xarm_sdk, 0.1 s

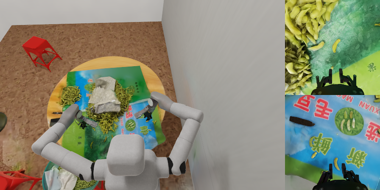R 415 -114 103, -13 23 -96, 87 50 0, 24. L 407 416 38, 0 -2 -100, -90 43 -1, 19. Camera -83 -47 1302, 52 -3 -85, -6 -100 0
right.set_servo_cartesian([414.9, -114.3, 103.4, -180.0, -15.3, 119.7])
right.set_gripper_position(294)
left.set_servo_cartesian([407.2, 416.4, 38.0, -179.5, -1.2, -115.3])
left.set_gripper_position(227)

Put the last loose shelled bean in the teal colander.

right.set_servo_cartesian([414.8, -114.2, 103.2, -180.0, -15.2, 119.7])
right.set_gripper_position(297)
left.set_servo_cartesian([420.9, 416.6, 32.4, -180.1, 0.4, -115.5])
left.set_gripper_position(240)
